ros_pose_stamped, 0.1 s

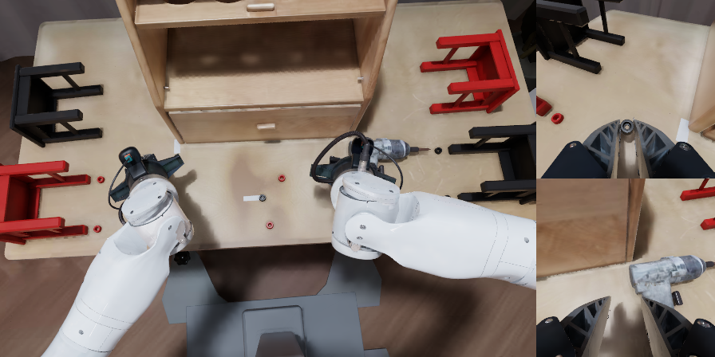R 420 -171 76, 59 -14 -80, -24 -97 -1, 33. L 467 254 46, 66 34 -67, 45 -89 -1, 14. Camera 191 2 771, 29 -1 -96, -8 -100 -1
right_pose: {position: {x: 0.4196, y: -0.1711, z: 0.0764}, orientation: {x: 0.941, y: -0.116, z: 0.315, w: 0.035}}
right_gripper: {position: 0.0328}
left_pose: {position: {x: 0.4669, y: 0.2539, z: 0.0464}, orientation: {x: -0.888, y: -0.210, z: -0.396, w: 0.100}}
left_gripper: {position: 0.0142}

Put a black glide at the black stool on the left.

right_pose: {position: {x: 0.4155, y: -0.1366, z: 0.0656}, orientation: {x: 0.946, y: -0.046, z: 0.321, w: 0.011}}
right_gripper: {position: 0.0327}
left_pose: {position: {x: 0.4814, y: 0.2808, z: 0.0451}, orientation: {x: -0.876, y: -0.252, z: -0.394, w: 0.118}}
left_gripper: {position: 0.0000}
